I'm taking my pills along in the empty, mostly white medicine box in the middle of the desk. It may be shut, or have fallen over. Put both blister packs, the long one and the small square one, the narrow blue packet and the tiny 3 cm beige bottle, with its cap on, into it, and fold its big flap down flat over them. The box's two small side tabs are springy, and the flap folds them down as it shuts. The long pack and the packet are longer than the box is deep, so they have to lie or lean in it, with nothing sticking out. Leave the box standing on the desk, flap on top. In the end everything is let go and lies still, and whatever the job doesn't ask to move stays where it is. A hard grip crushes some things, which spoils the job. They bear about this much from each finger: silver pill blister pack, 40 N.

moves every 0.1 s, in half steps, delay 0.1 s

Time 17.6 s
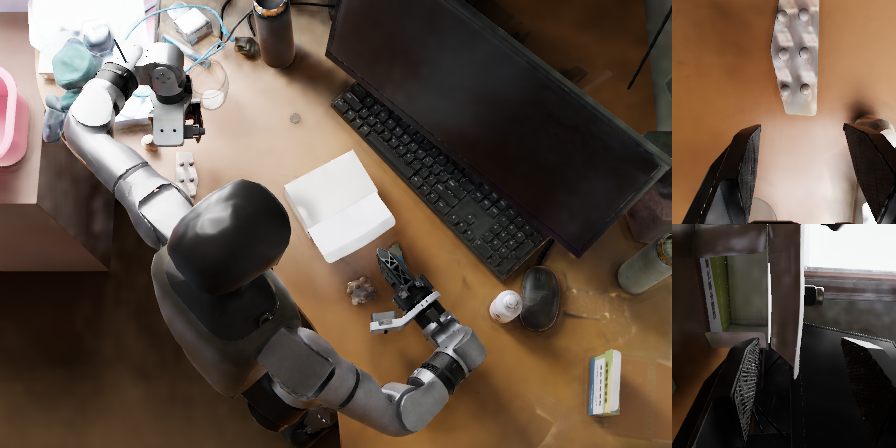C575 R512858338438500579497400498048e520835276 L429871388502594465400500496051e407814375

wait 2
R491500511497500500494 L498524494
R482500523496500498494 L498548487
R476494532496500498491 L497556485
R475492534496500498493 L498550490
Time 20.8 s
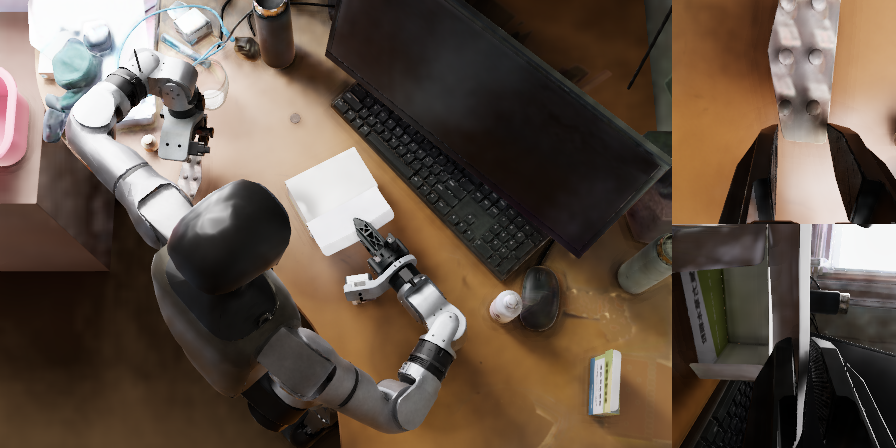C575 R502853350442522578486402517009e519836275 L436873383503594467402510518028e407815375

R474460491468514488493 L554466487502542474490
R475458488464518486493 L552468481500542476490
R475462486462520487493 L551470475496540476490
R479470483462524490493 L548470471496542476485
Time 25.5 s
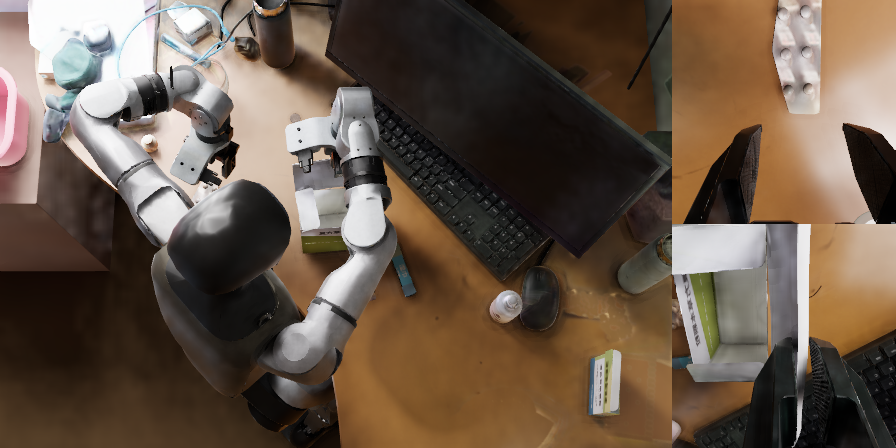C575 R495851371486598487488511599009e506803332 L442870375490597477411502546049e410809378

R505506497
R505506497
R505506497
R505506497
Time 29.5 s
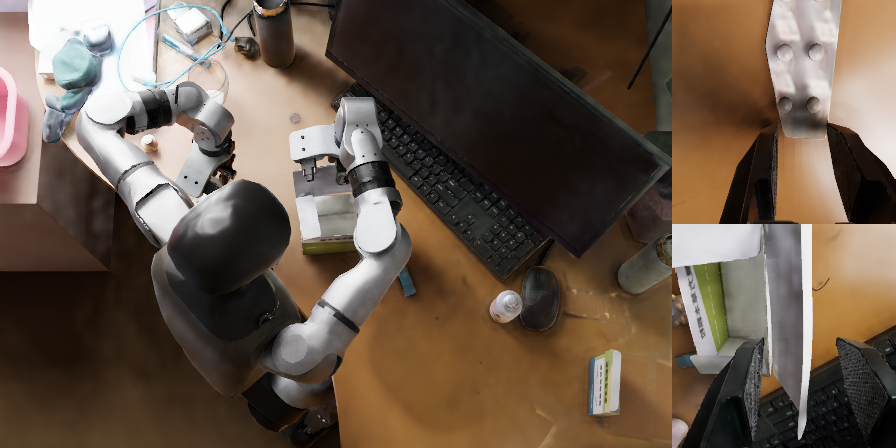C575 R497849369487599494490505599042e513797326 L442882374492597478410503544028e410818377

R511468495532510507500 L495504496
R514476485522516507500e537472452 L495504493
R538500456509540513500e549488437 L495504493
R562522432500560522500 L495504496
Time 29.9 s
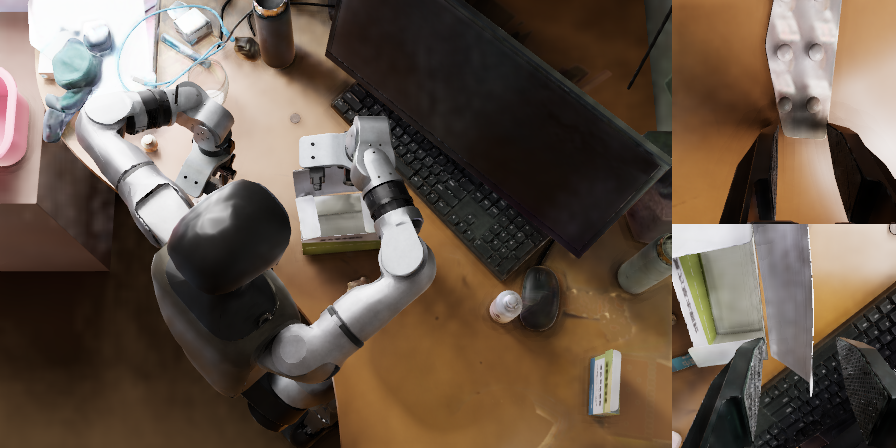C575 R502845366484598511503489599042e521794316 L442882374492597478410503544028e410817377

R584542410497576527500 L495504496
R588546407498576528500 L495504496
R585550402502580528500 L495504496
R577554400507580527500 L494504495
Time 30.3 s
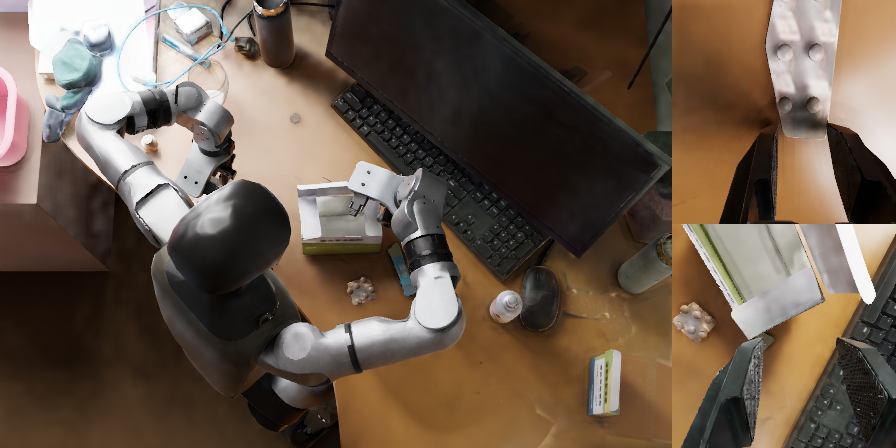C575 R520854349476595520553496585042e529798297 L442882374492597478410503544028e410817377

R549562395510584522500e501540365 L497504495
R529568395514586517500e482534369 L497504495
R507558415514574510500 L495504496
R498542438515560504500 L495504496
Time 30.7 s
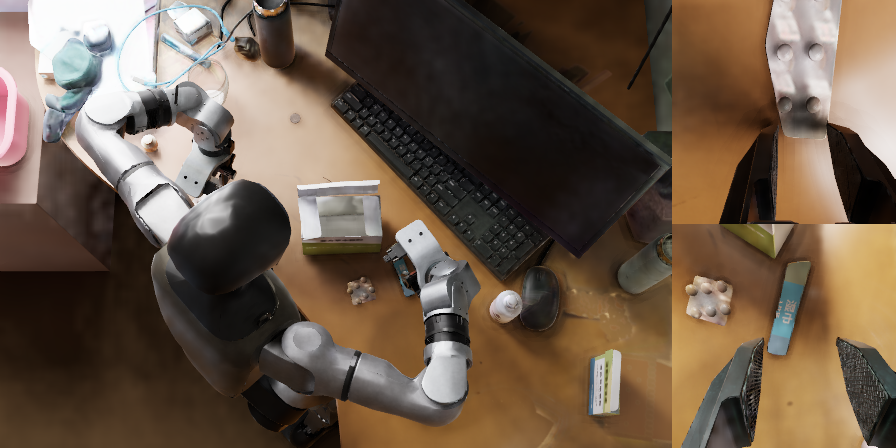C575 R527866330479592533587502550042e530803277 L442882374492597478410503544028e410817377

R490520475511530502500 L495504496
R493506493507512500500 L495504493
R495498506 L495504493
R494500502 L495504496
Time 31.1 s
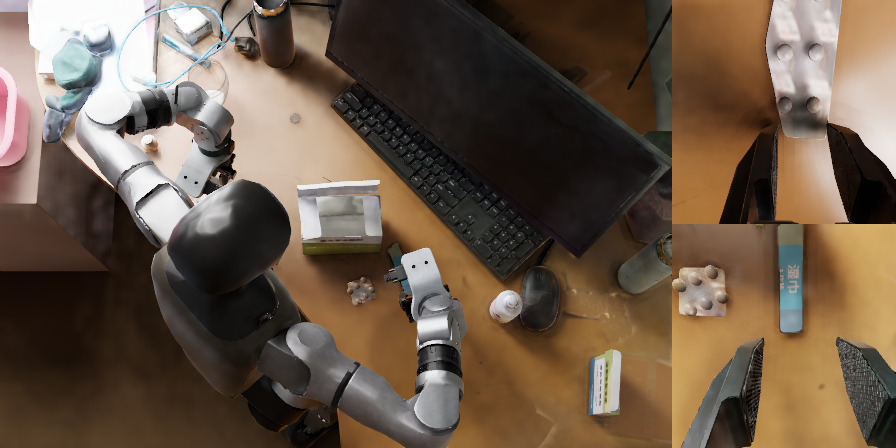C575 R527870325486590541595500532042e527803269 L442882374492597478410503544028e410817377

R494500499 L495504496
R494500499 L495504496
R494500499 L494504495
L495504493
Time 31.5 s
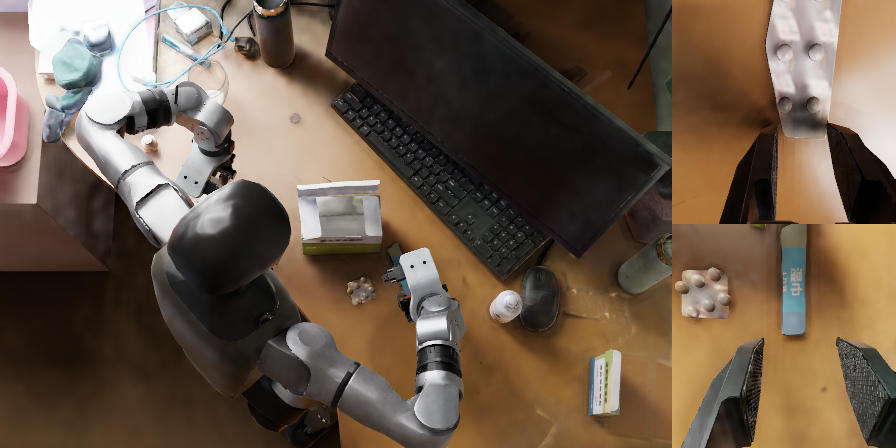C575 R526870325485590542595501533042e527803269 L442882374492597478410503544028e410817377

L495504496
L495504496
L495504496
L495504496
L495504496
L497504495497500502516
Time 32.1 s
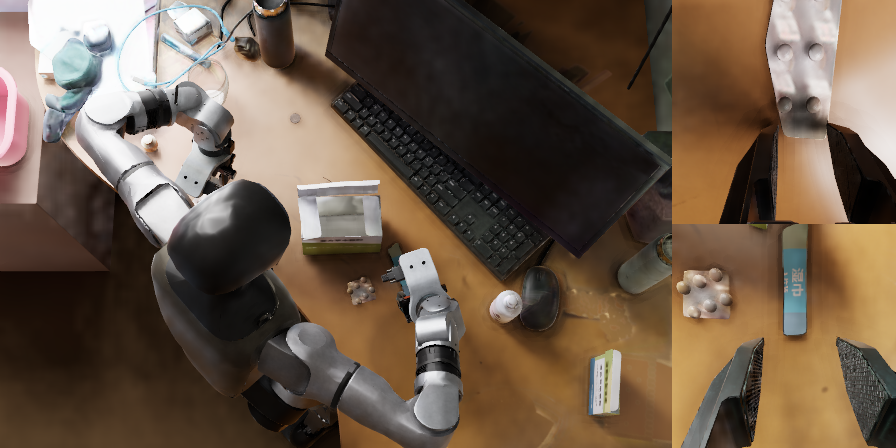C575 R526870325485590542595500533042e527803269 L442882374492597478410503544028e410817377

L495504493497500502516
L494504495498498504512
L487506499502498506500
L490504500
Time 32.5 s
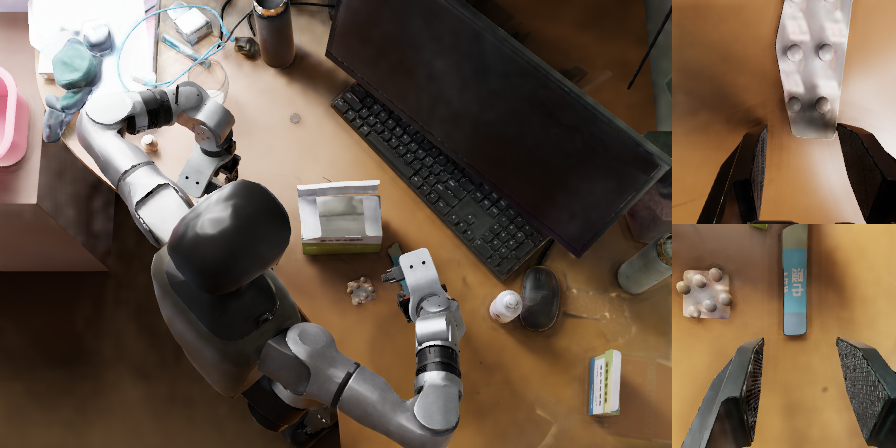C575 R526870325485590542595500533042e527803269 L444882373494597476411505544042e410818377

L491504501
L491504501
L489498498
L489492495
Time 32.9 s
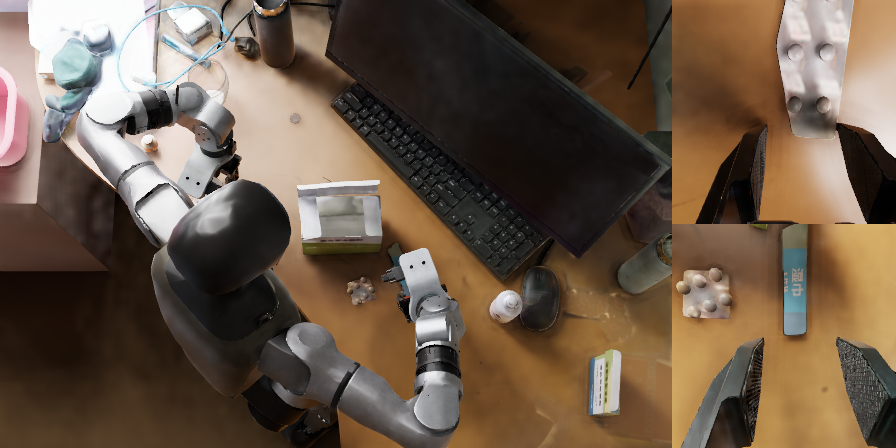C575 R526870325485590542595500533042e527803269 L444882373494597477410505544042e410818377

L489494491
L494498485
L499502488
L501506494
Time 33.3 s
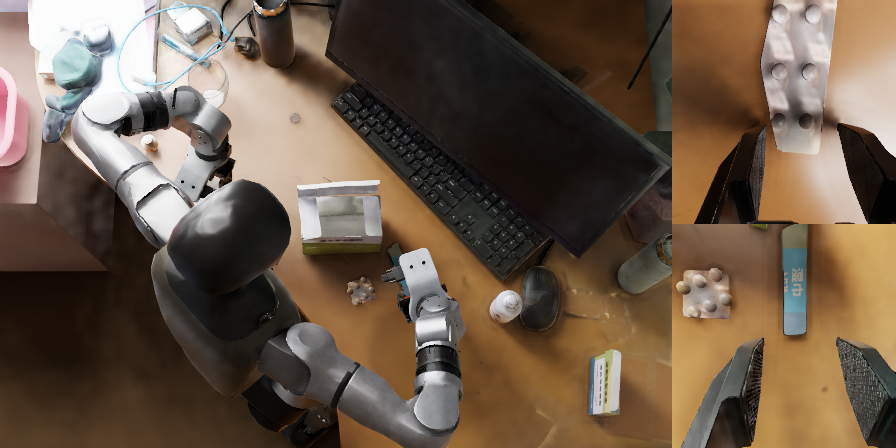C575 R526870325485590542595500533042e527803269 L440882372490597477410501543043e409816376

L502506496
L502506496
L502506496499500498492
L502506496497498500492
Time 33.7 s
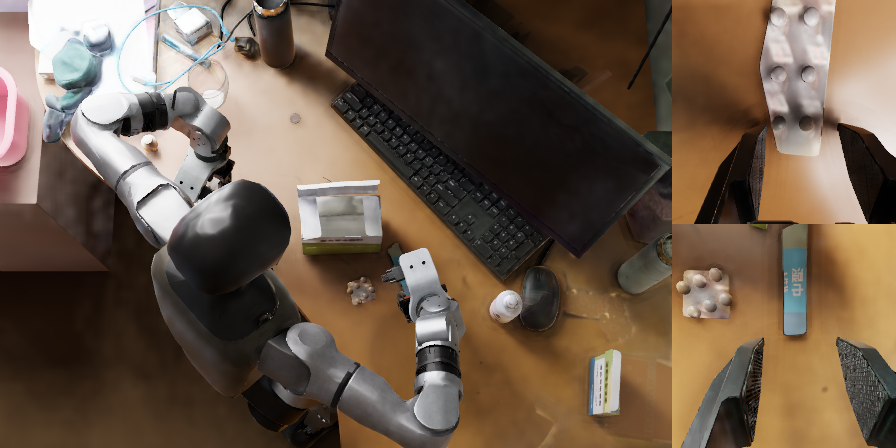C575 R526870325485590542595500533042e527803269 L441882372491597478410502544040e408816376

L500504497497498500484
L499502496497498500484
L500502497498498501484
L500502497498498501484
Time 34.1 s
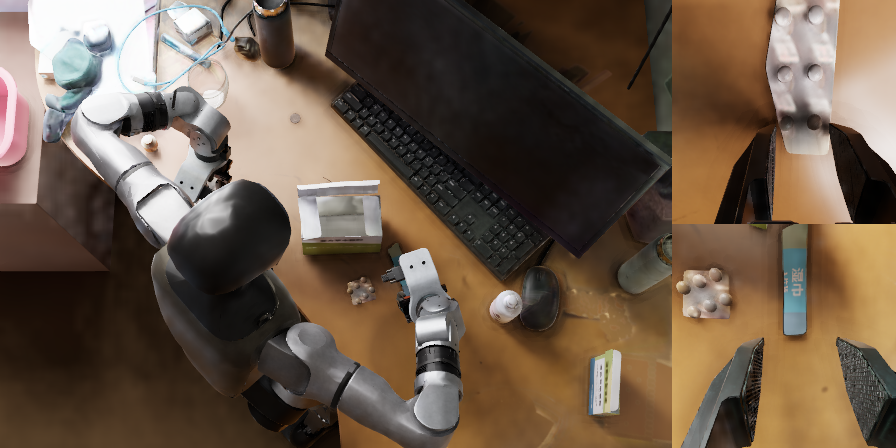C575 R526870325485590542595500533042e527803269 L441882372491597477411503545031e408816376

L500502497500498500492
L500502497499498498492
L500502497499498498492
hold
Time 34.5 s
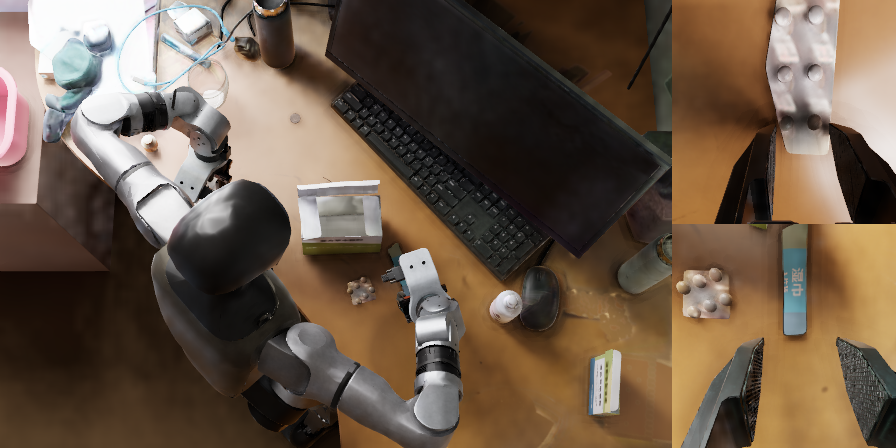C575 R526870325485590542595500533042e527803269 L441882372491597477410502544031e408816376

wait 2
L499488498
L499474498
L529454492503518491490
L563440485506538477490
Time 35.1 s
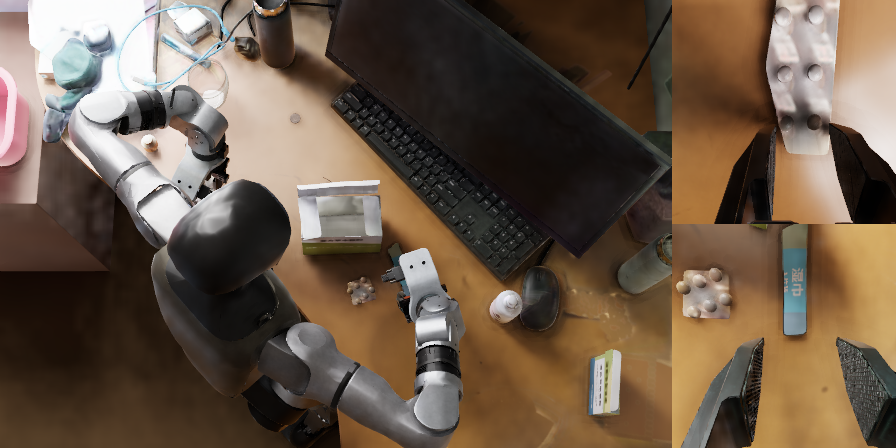C575 R526870325485590542595500533042e527803269 L440879372490597479411501545031e409815377

L605426473507562461490
L625418466505574455490
L637412456501578453490
L625414452501576460490
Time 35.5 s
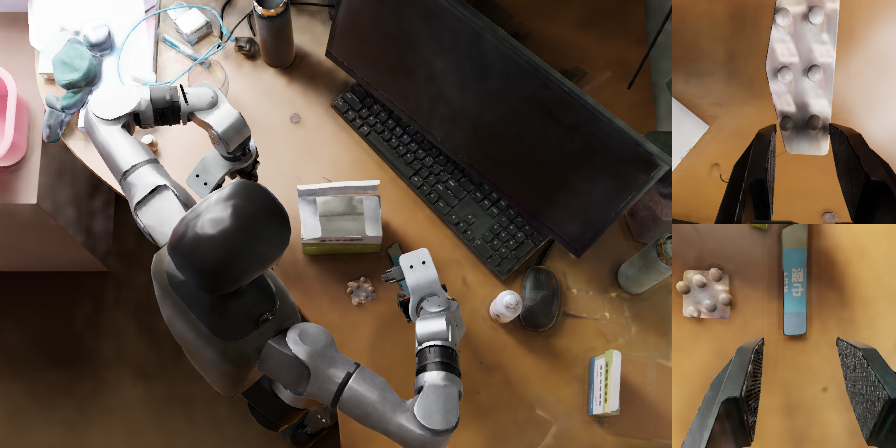C575 R526870325485590542595500533042e527803269 L460867369508599485433517573031e415816380

L600426455503562469490
L582438460503546476490e582484523
L543464477502524489490e545478512
L518484487499512496490
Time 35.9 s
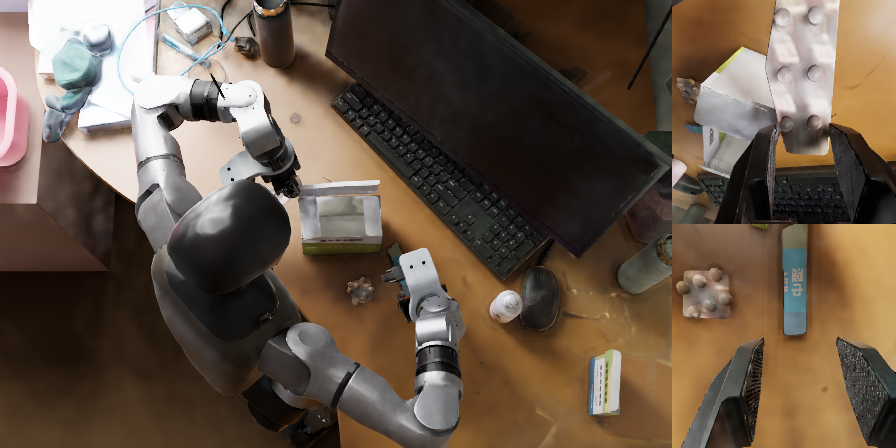C575 R526870325485590542595500533042e527803269 L478854363522596484467522592031e430819385

L502498489494504499490
L504494492
L505492494
L505492497
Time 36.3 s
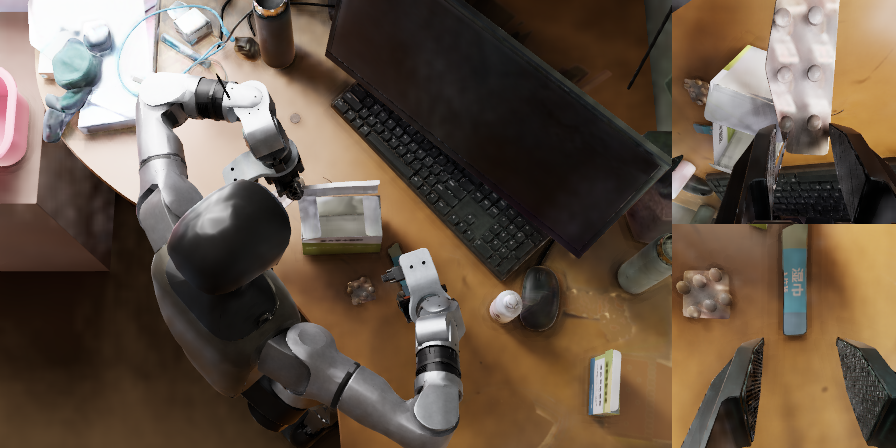C575 R526870325485590542595500533042e527803269 L478854362521596483469523592031e432817386

L506492498
L505494497
L503496498
hold
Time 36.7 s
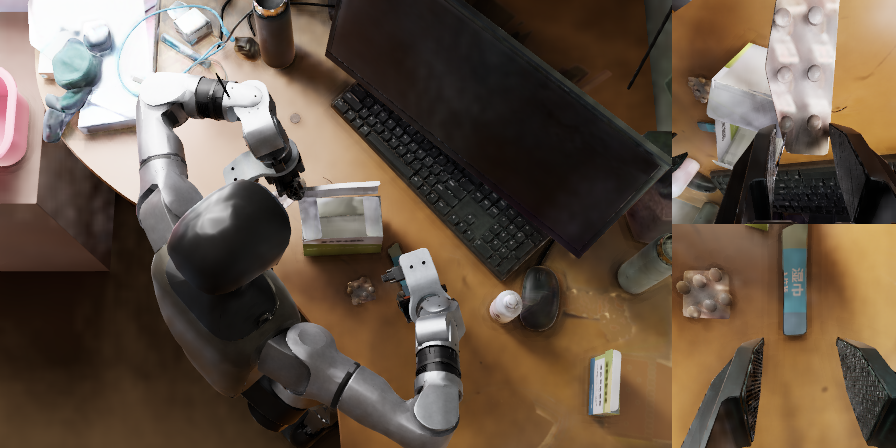C575 R526870325485590542595500533042e527803269 L479854362522596482470524592031e432817386

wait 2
R489476527503474493500
R476454553504448485500
R464422578505418469500
R456406584507406461500
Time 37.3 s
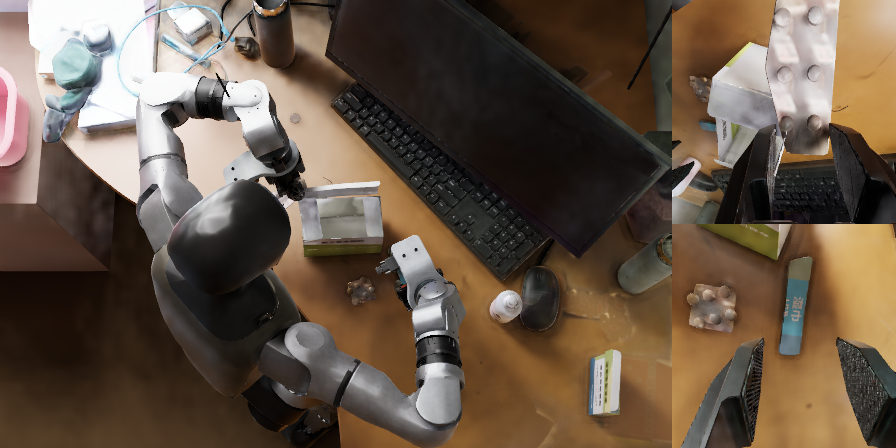C575 R524864331482589541586494550042e528802273 L479853362522596482470524592031e432817386

R453392586508400453500
R453390586510400452500
R455406585510406454505e505482591
R459422585509414457505e498488594
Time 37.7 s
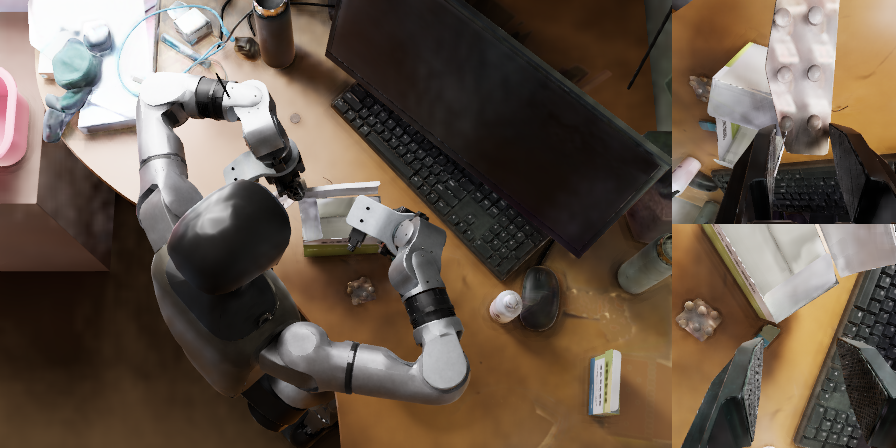C575 R513844348481592534529473592044e531797289 L479853362522596482470524592031e432817386

R469458578510432466500
R476484570509446472500
R487522551506470484496
R494542536505484489500
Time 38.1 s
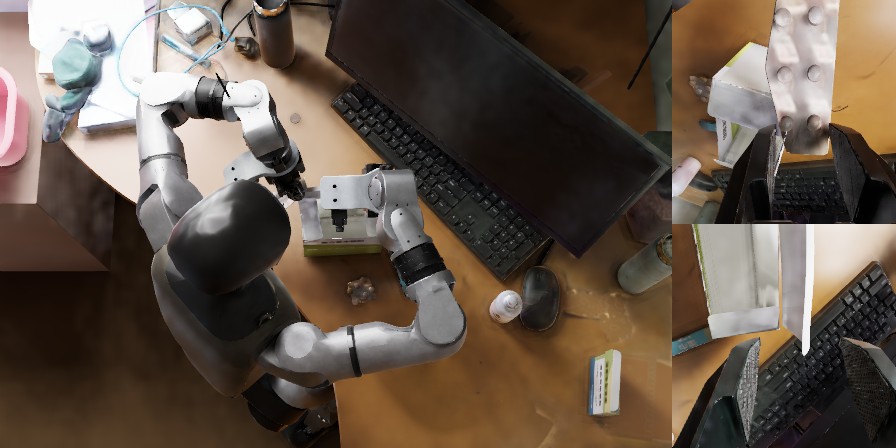C575 R507841359483593531493467594046e530798301 L479853362522596482470524592031e432817386

R499550527504496495492
R496550525502498496494
R499528520
R504510512
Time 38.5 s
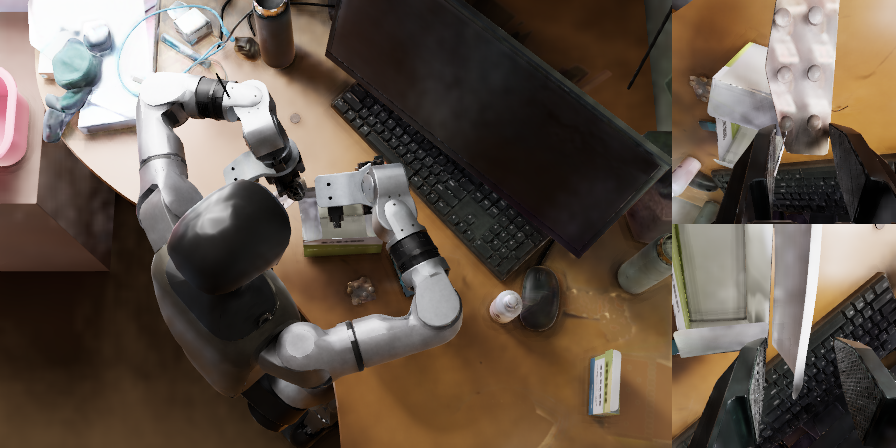C575 R506849363484594531488467593038e529802305 L479853362522596482470524592031e432817386

R505498507503502498492
R502498506502500499492
R501496504502500499484
R501496504500500497484
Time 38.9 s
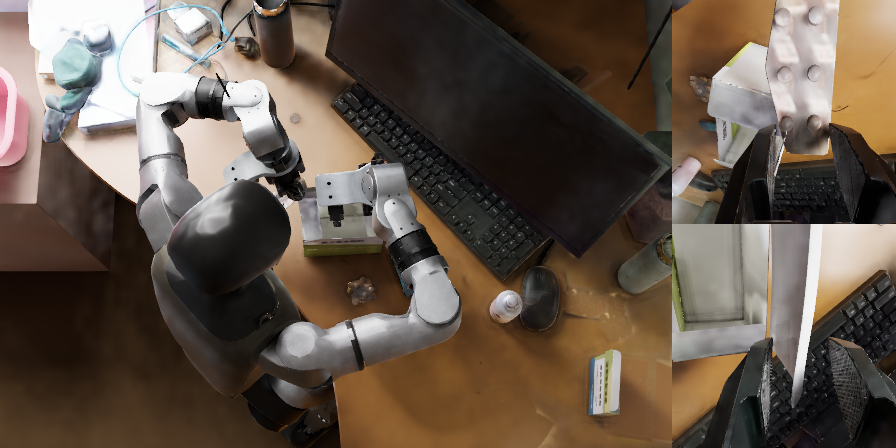C575 R506850363484594532488466593029e529802306 L479853362522596482470524592031e432817386

R501496504500500497484
R502498503502500499488
R501500502500500500491
R501498502500500500493
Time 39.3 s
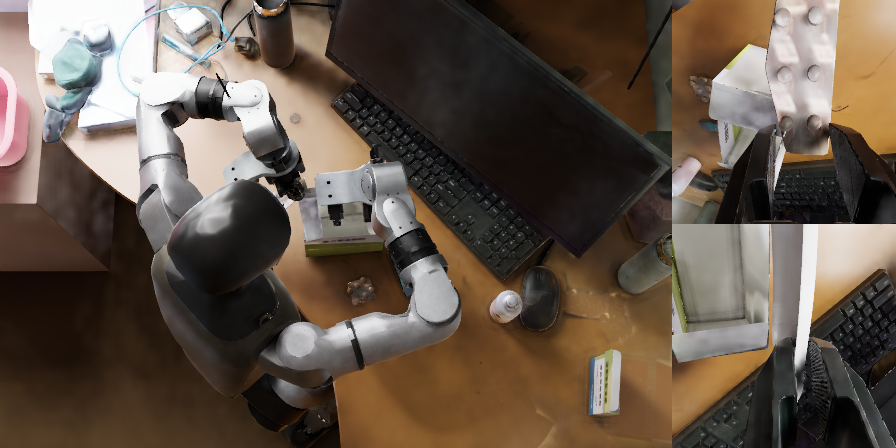C575 R506850364485594532488466593009e529802306 L479853362522596482470524592031e432817386

R501498502500500500495
R498500501500500500495
R497500500
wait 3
R499500506486500498493
R498502511473498497493
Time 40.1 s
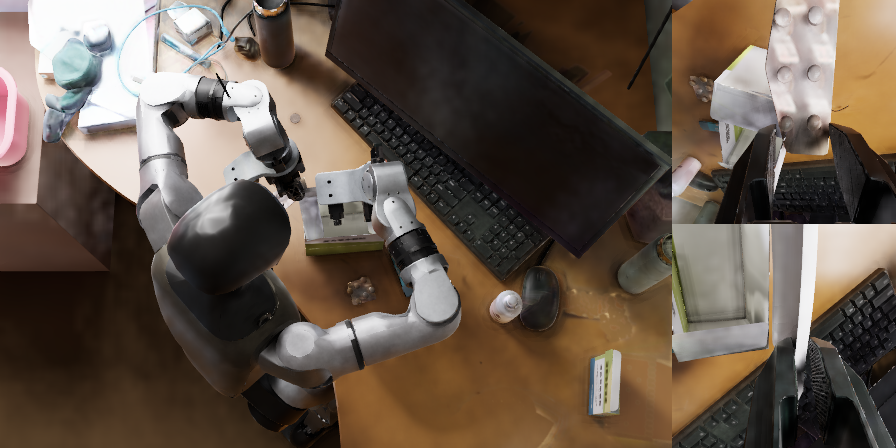C575 R506850364486594530487468594009e528802309 L479853362522596482470524592031e432817386

R500506514465500495493
R502508513463502496493
R501508512466504497493 L501498494
R502508510469504497493 L501498494
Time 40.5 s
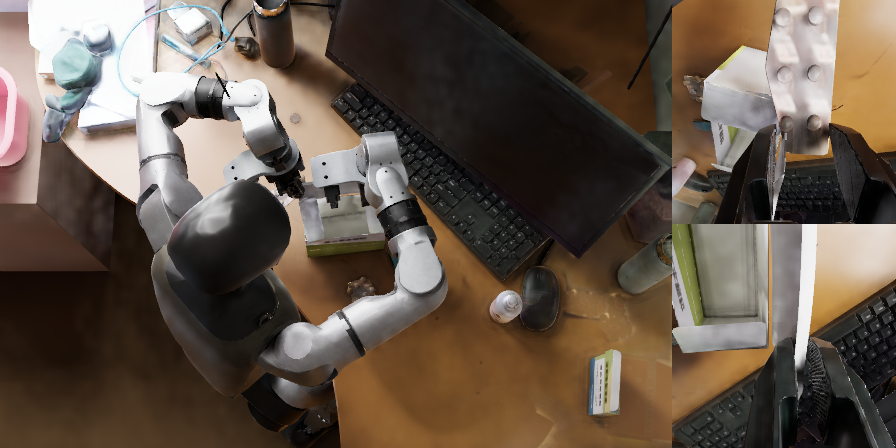C575 R506850366490599508484490598009e522801318 L479854363522596484469522592031e432817386

R502508510473504497493 L503498493
R502508513476502497493 L503498493
R503508515479504498493 L501498494
R505506514484506499493 L501498494
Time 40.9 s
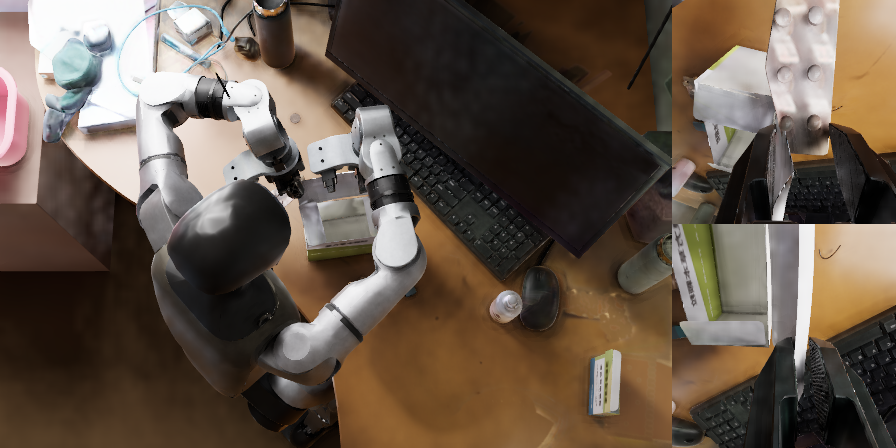C575 R505851367493599490483508598009e514801326 L479854363521596484469522592031e432817386

R504506512488506501493e457500530 L501498494
R504506512493506500493e455496526 L501498494
R505504511497506500493 L501498494
R506504508501506502493 L501498494
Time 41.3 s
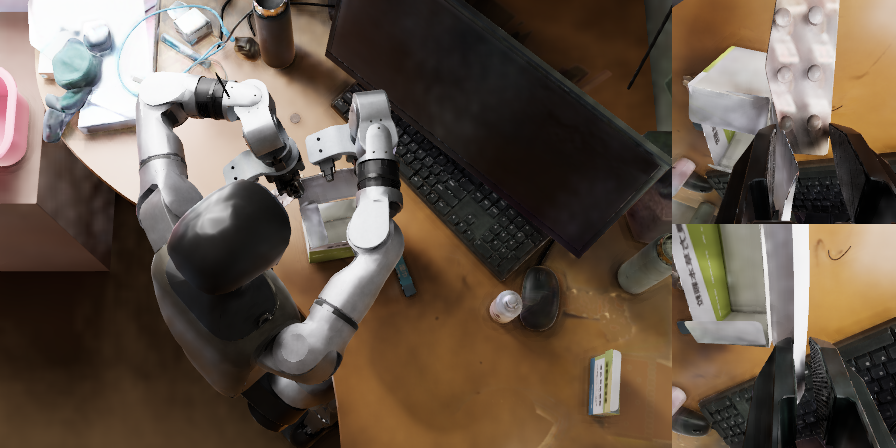C575 R505851368494598483482516597009e508802331 L479854363522596484469523592031e432817386

R505504507503506500536 L501498494
R506502505503506500536 L501498494
R506502498499504498527 L497502509507500503490
R505502497499502498508 L496504512507498503490
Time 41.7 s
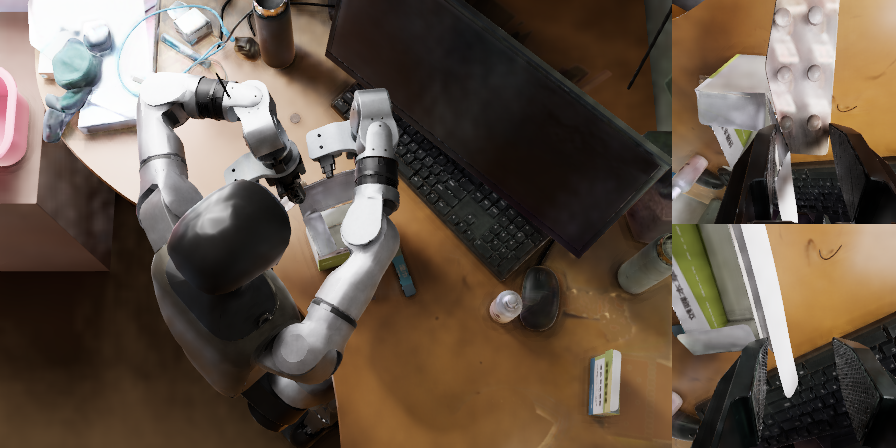C575 R505851369493599485485514598040e507802331 L479853360523595479471527592031e432817386

R503502498 L497504509
L498504504
L498504504
L498502504
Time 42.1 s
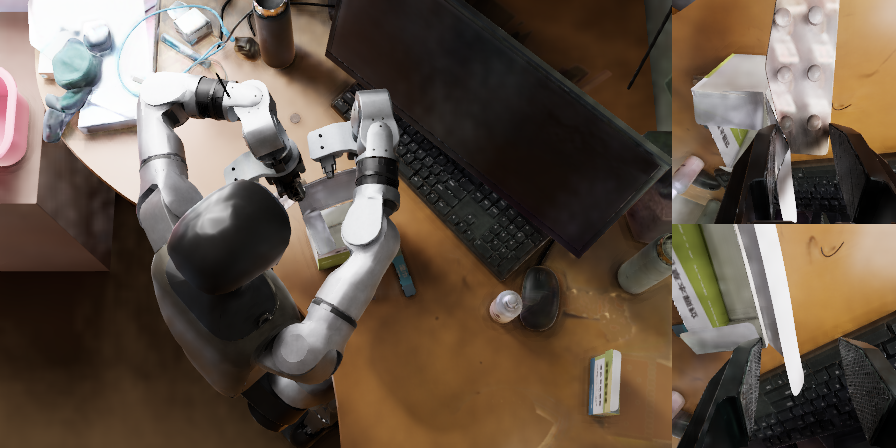C575 R505852369494599485485514598044e507801331 L479853361523596481471525592031e432817386

L498502504
R503492500508502501500
R506484501516502501500
R511474502529502504500
R512468506539500507500
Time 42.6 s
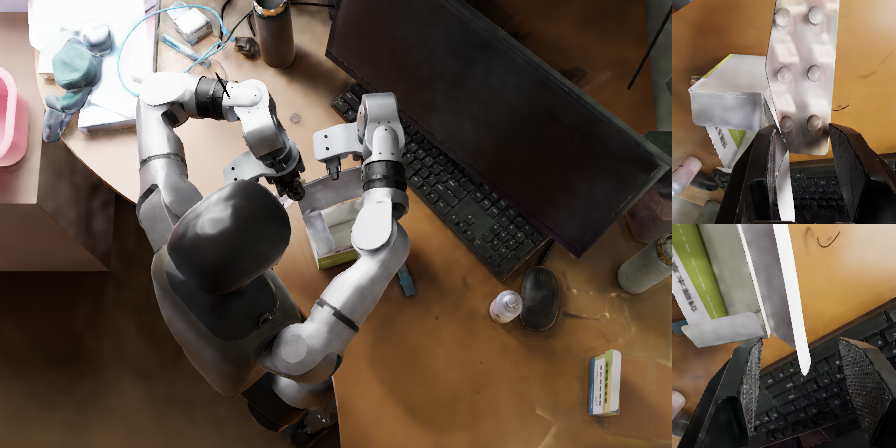C575 R508850369493599491488508599044e511799328 L479853362522596482470524592031e432817386

R525464507543502509500
R527466511545502508500
R541482496528516509500
R553500478512530511500
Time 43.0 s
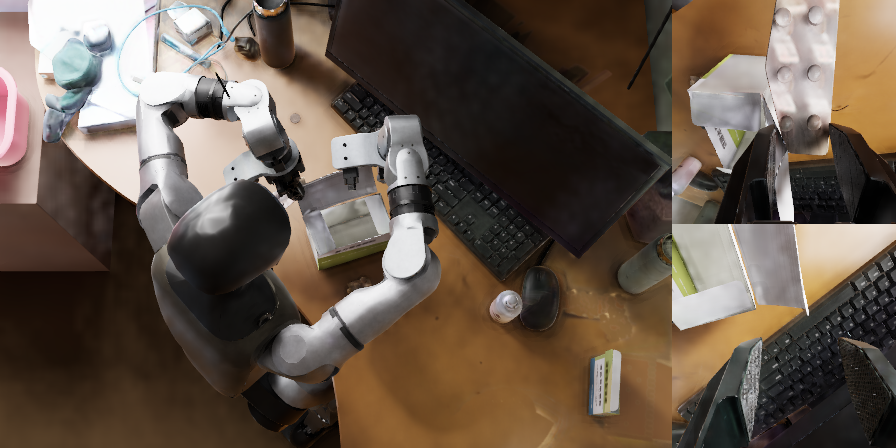C575 R516845369489598517495483598044e522794315 L479853362522596482470524592031e432817386

R551530440502558520500
R542546407499580530500
R529566377497594538500
R514574373498594543500
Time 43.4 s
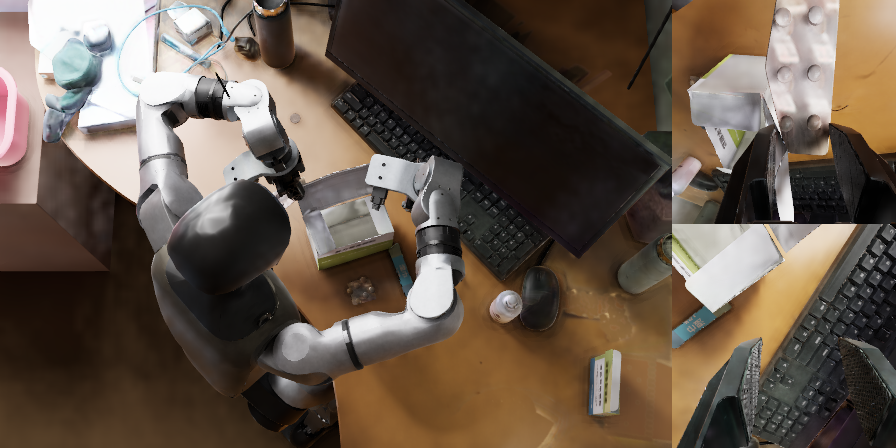C575 R525850357485596522534484593044e528795302 L479853362522596482470524592031e432817386

R502578374504596541500
R495578381509598538500
R482566405511584526500
R477552428512570521500
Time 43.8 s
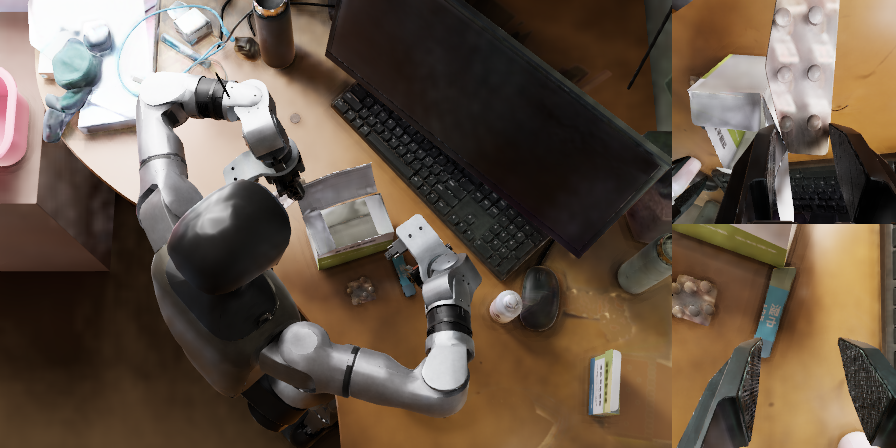C575 R528867330481591536588499547044e530800279 L479853362522596482470524592031e432817386

R480526468510538510500e484514453
R487508492508516504500e491512477
R495492513506500498500
R499490513506496498500
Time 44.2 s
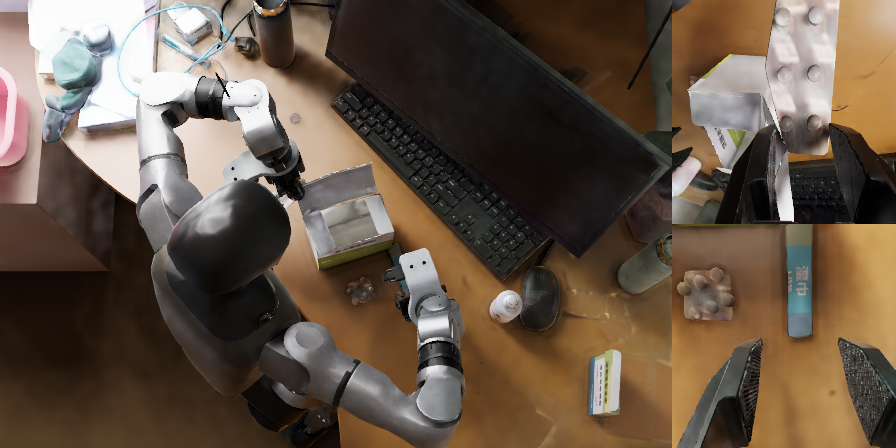C575 R526871326484589542595502531044e527802271 L479853362522596482470524592031e432817386

R496496505
R497496507
R498498504
hold
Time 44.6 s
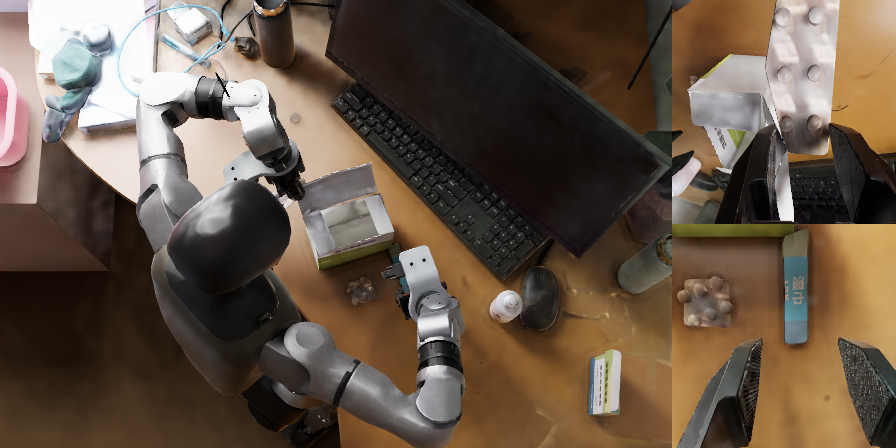C575 R526870326484589543595502532044e527802271 L479853362522596482470524592031e432817386

hold
hold
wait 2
L483500493
L464500486
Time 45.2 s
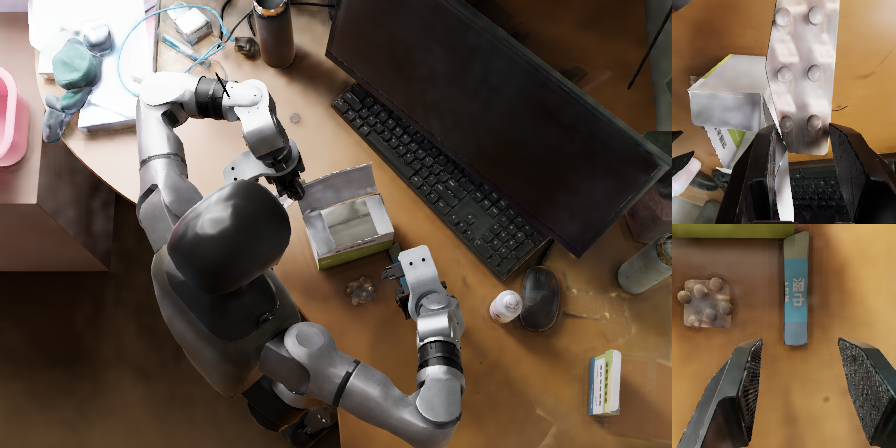C575 R526870326484589543595502532044e527802271 L478853362522596482470524592031e431816386

L460486474
L469472466e468454496
L485442454497504495490e487442499
L493424449494506495490
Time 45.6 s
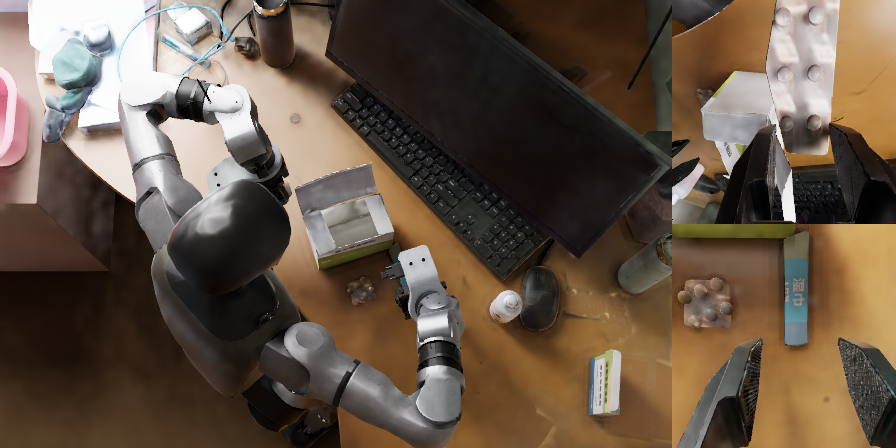C575 R526870326484589543595502532044e527802271 L473850359523596484470522593031e426812385

L515424455487508492490
L529432475487506492490
L571452490498500487490
L603466494507494483490e592488509
